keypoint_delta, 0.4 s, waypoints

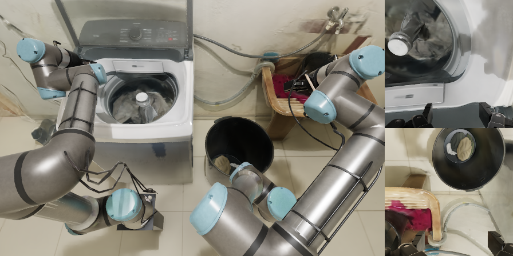R 404 588 504, -1 87 48, -100 0 -1, 88. L -476 670 712, 9 78 62, -99 1 14, 69. Camera 1681, 1 87 49, 100 -1 0

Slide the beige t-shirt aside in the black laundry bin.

L449424425492489511501491514
